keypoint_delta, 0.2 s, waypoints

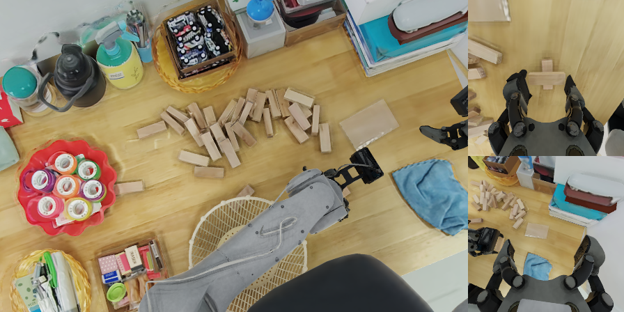R 402 1047 334, -52 56 65, 77 -2 63, 121. L 223 1240 193, 32 93 19, 51 1 -86, 67. Camera 1275, 0 98 22, 100 0 0

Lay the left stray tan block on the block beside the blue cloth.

L501504500494500509507501488
